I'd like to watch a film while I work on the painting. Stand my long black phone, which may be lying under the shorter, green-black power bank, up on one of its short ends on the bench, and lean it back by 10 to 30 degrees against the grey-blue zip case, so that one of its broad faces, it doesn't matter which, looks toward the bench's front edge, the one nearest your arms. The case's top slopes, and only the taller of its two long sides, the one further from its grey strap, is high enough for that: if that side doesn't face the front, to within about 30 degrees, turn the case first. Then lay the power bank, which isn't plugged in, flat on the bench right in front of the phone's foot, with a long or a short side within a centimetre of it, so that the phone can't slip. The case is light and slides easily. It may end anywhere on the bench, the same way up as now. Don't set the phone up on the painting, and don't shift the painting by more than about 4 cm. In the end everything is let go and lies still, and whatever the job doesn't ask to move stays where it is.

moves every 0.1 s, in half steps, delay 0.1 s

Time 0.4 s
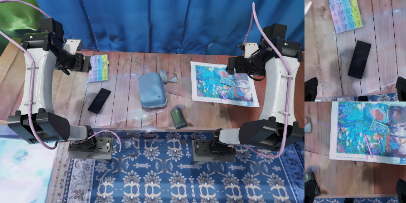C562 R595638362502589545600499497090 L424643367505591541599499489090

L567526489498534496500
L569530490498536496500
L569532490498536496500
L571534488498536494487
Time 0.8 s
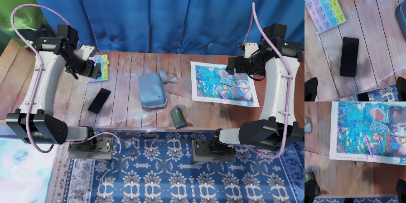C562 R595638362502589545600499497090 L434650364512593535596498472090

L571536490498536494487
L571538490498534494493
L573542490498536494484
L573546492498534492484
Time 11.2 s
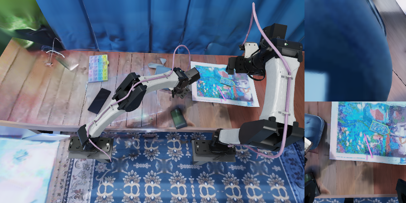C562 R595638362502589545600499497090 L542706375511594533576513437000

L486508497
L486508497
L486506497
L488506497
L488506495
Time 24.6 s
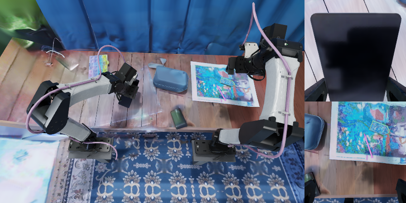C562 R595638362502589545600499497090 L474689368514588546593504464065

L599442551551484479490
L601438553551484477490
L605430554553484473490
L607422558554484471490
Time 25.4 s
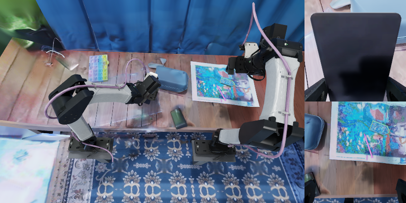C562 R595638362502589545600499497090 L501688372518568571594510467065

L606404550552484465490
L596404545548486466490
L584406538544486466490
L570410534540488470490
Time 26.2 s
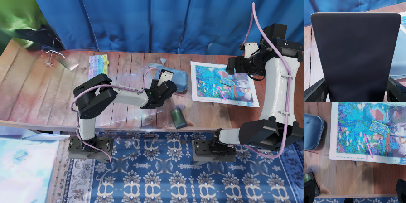C562 R595638362502589545600499497090 L520682377521546586596508472065

L545426518525492477490
L543428516523492477490
L543428516523492477490
L537430516521492477490
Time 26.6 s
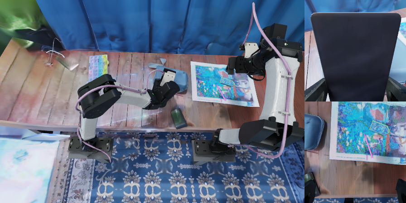C562 R595638362502589545600499497090 L523681378521541588596508473065

L531434514519494477490
L525436513517494479490
L525436513517494479490
L523438511515494479490
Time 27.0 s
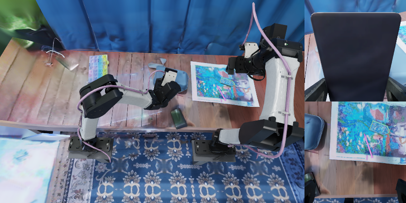C562 R595638362502589545600499497090 L525680379522539589596508473065

L523440511515494479490
L522446509513494481490
L516460507511496485490
L508480502504498492490
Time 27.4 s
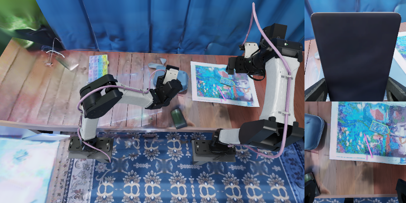C562 R595638362502589545600499497090 L527674380522533592597503475065

L502496502
L500502500
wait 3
L500524500
L500546502
L500568504
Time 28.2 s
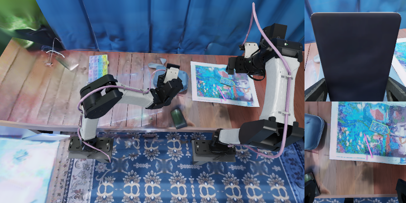C562 R595638362502589545600499497090 L528673380522531593597501476065

L498576502
L494572500
L494554498
L496542500
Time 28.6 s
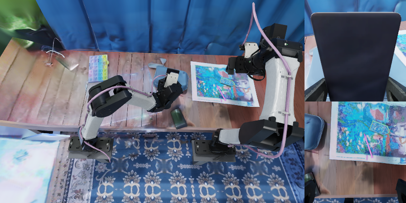C562 R595638362502589545600499497090 L529683381522532592597503476065

L498534500
L496534500
L492536500
L492532498
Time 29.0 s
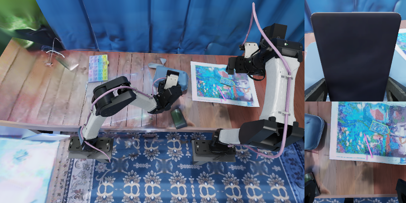C562 R595638362502589545600499497090 L530687381522530593597501476065

L490532499
L490534501
L490536501
L490532501
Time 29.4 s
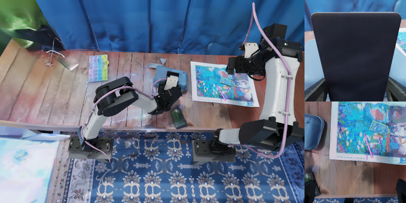C562 R595638362502589545600499497090 L530689381523530593597500476065

L488526499
L488522499
L488520499
L488520499
L488520499
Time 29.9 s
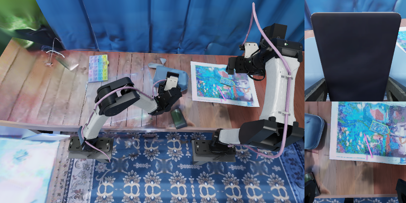C562 R595638362502589545600499497090 L530690381523530593597500476065

L490518499
L494512500
L496510500
L496510498
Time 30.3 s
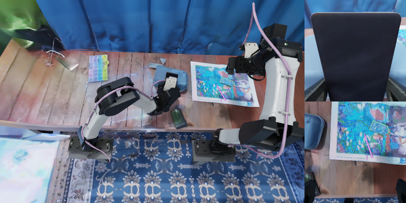C562 R595638362502589545600499497090 L529691381523530592597500476065

L496510498
L496510498
L496510498
L496510498
L496510498
L496510498
L498508498
L498508498
L496508500
L496506500
L498504498
L498502500
L498502500500500504514
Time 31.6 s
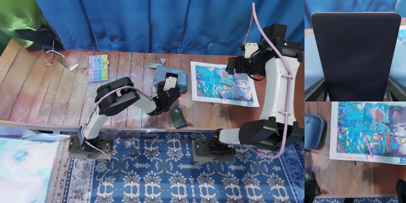C562 R595638362502589545600499497090 L529691381524530592597500475065

L498500500500500504512
L498500500500500504524
L502492500500500498513
L506488500502500494507
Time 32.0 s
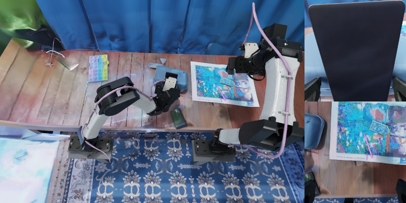C562 R595638362502589545600499497090 L528693381522532592597503475085

L506486500502500494500
L506484500502500492500
L506484500502500492500
L501476480502500492500
L496468462502500494500
R488512493500498500500 L477456445500498494500
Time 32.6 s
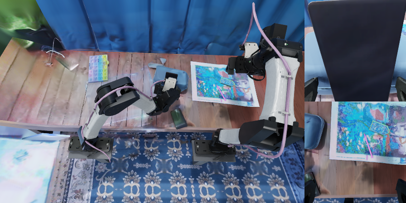C562 R595638362502589545600499497090 L527694381522533592597504475089

R475524487500496500500 L465436436498496492500
R471528484 L461432448498494492500
R463532482502494500500 L441442471494490494500
R459536484504494498500 L423458488490488497500
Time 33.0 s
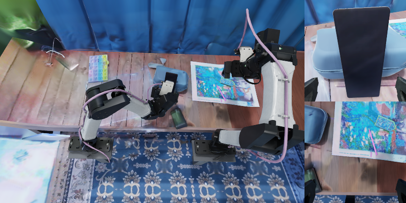C562 R591642360500590543600500500090 L523688372524534591596502473089

R451546479504494498500 L406470493486488503500
R463534486 L424474498488490501500
R465534488506498498500 L428476500486492501500
R460538490506498498500 L426480498484494501500
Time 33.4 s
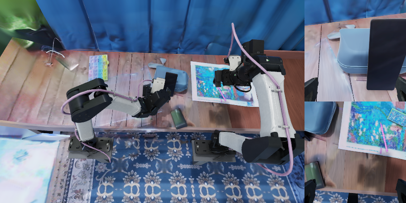C562 R583650355497591542600500506090 L511682371520538590598501478089

R449550481504496500500 L412480495482494503500
R463538486504498500500 L428480496484496501500
R463536488506500500500 L430480494484496501500
R458540490506500498500 L426486492482498503500
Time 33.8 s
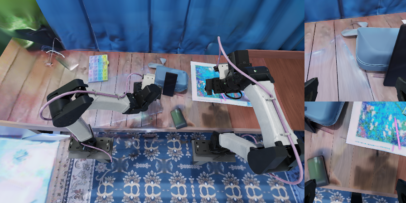C562 R575658351495591541599500512090 L499678371517544588598499482089

R447550481504496498500 L412484491480496505500
R465538488 L430486492484496503500
R466536490506504500500 L432486490482498503500
R460540490506502500500 L427492488480498505500
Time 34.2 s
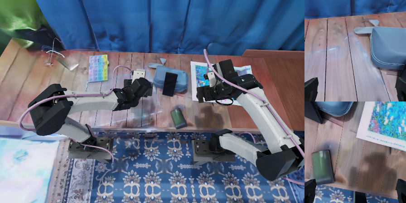C562 R567666347493592539598500517090 L488674372514550585599498485089

R449552481506498500500 L410488489478496507500
R463540488 L429488488482498505500
R462538492506504502500 L431492484482502507500
R456538492508504502500 L429492484480502507500
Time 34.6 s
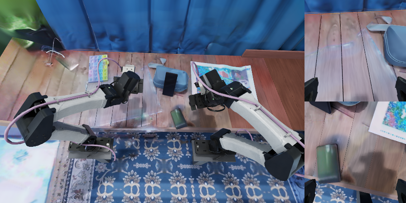C562 R560674342492592538597499522090 L476671372511557582599497489089

R447550485506498502500 L415486488480500507500
R460540490 L435486487484502505500
R462538494506504500500 L439482487482504505500
R458538494508504502500 L438476489482504505500
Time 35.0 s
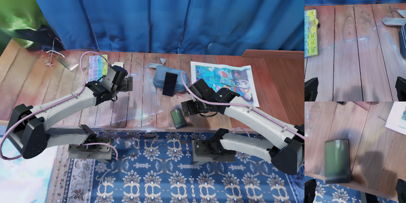C562 R552681338490592537596499527090 L463670372507564576600498493089

R451550487506500500500 L424464492482502503500
R464538492 L444464491488504501500
R470528498506504502500 L446466489486506501500
R476520503508504504500 L443470487484506501500
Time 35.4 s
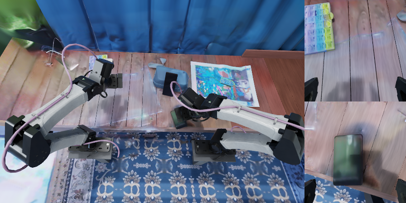C562 R545688334489593536595499530090 L451667372503570571600499497089

R476524499506502502500 L426464490484504501500
R482522499 L446466489488506501500
R490512503506504500500 L455466488488508501500
R498504508506504500500 L459470488488510501500
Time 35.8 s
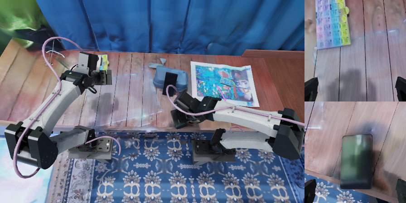C562 R541692333488592537595500531090 L438664372500576565600500500089

R502502506506504498500 L454470492488506499500
R504502504504504498500 L460474492490506499500
R506504504504504496500 L474480493492508500500
R506504504 L482480493494508500500
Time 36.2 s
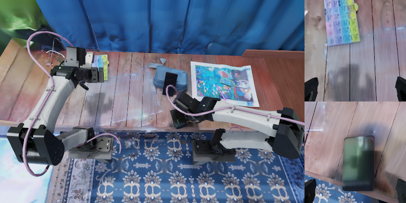C562 R541692334487592538595501530090 L430662372499580560600500501089

R506504502 L486480495494508500500
R504502502 L488478495496506500500
L488478497
L488478495
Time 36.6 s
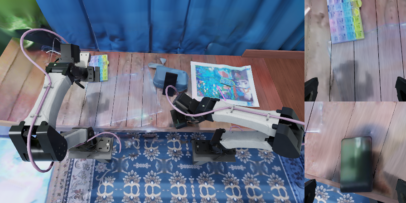C562 R541692334489591539596499529090 L426661371499582557600501500089

L488478497498504500500
L490478499
L496478500
L502482498
